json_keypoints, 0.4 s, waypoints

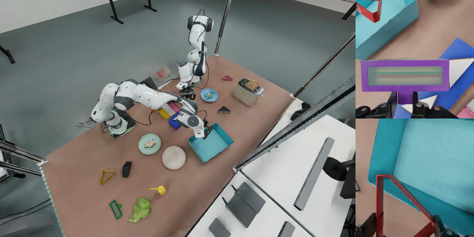R 598 -29 182, -3 47 -88, 10 -88 -47, 76. L 353 61 230, 38 -9 -92, -70 -68 -22, 22. Camera 871 -572 1204, -40 38 -83, 68 73 0
{"right": {"points": [601.5, -85.3, 287.5, 593.8, 13.1, 204.1, 603.1, -71.1, 159.0]}, "left": {"points": [307.8, 71.7, 340.6, 338.3, 47.2, 225.3, 367.4, 75.5, 234.5]}}

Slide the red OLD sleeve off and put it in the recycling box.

{"right": {"points": [658.3, -34.2, 243.2, 682.8, 8.3, 130.2, 673.6, -46.3, 121.5]}, "left": {"points": [308.4, 70.5, 340.3, 345.8, 53.6, 227.1, 359.8, 67.3, 231.4]}}
